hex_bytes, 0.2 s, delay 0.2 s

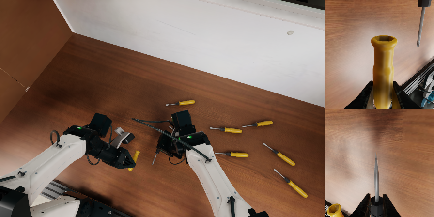R -11 691 150, -52 85 12, 78 52 -35, 11. L -120 685 84, 66 71 -25, 66 -71 -25, 17. Camera 771, 0 91 41, 100 0 0

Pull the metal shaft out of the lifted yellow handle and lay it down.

69DACF7AF60780C806FFF7E175F7668B17F37F8FFF
